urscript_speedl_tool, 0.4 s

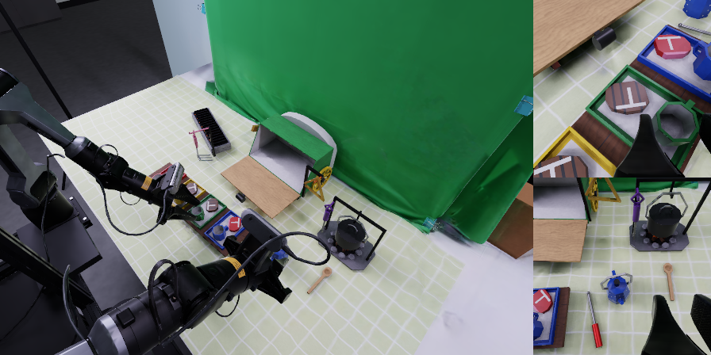R 21 506 240, 53 66 53, 71 -1 -71, 25. L -198 636 442, 76 65 -4, -5 0 -100, 44. Camera 698, 0 75 66, 100 0 0

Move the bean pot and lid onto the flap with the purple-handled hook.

speedl(in_tool([0.028, -0.011, 0.109, -0.02, -0.11, 0.00]), a=5) # right
rq_move(188) # right
speedl(in_tool([0.020, -0.044, -0.084, 0.07, -0.02, -0.08]), a=5) # left
rq_move(142) # left
